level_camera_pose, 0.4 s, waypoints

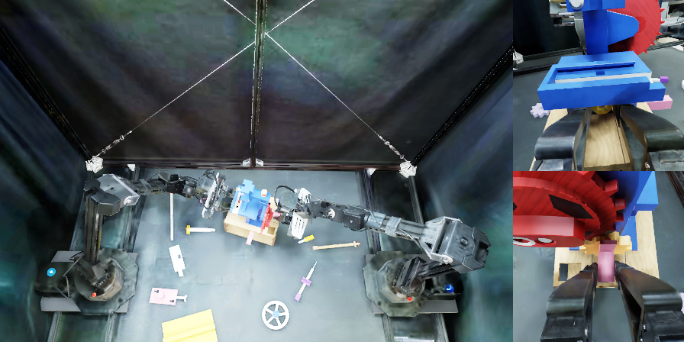R 100 1094 402, -69 69 21, 26 -3 96, 15. L -12 1100 437, 95 1 -31, -31 3 -95, 19. Camera 1231, 3 89 45, 100 -3 0
R525773350431569521526497596015 L497775359595501469469503405019

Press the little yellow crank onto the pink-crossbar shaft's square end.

R525773350430569521526497597000 L492775361595502470470503405034
